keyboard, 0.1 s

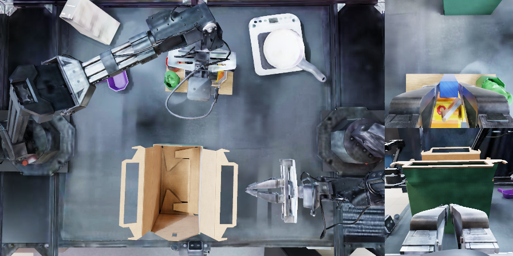R 140 693 -123, -100 3 -1, 0 2 100, 0. L 18 702 150, -1 94 -34, -100 1 5, 22. Camera 852, -1 100 4, 100 1 0

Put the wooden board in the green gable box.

L> r18 s6 q4 x22
